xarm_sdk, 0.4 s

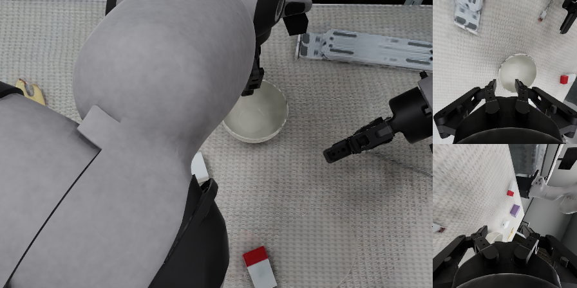R 407 -205 108, -26 83 -50, -45 35 82, 85. L 552 -65 97, -17 0 -99, -96 -21 16, 46. Camera 108 -22 859, 38 0 -92, 1 -100 0
right.set_servo_cartesian([407.5, -205.3, 108.3, 121.1, 16.2, -153.1])
right.set_gripper_position(848)
left.set_servo_cartesian([552.5, -65.1, 96.8, 170.7, 2.0, -77.8])
left.set_gripper_position(456)

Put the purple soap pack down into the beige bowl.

right.set_servo_cartesian([430.5, -243.3, 84.1, 150.7, 14.7, -127.3])
right.set_gripper_position(847)
left.set_servo_cartesian([430.4, -5.9, 111.9, 175.1, 2.2, -44.8])
left.set_gripper_position(847)
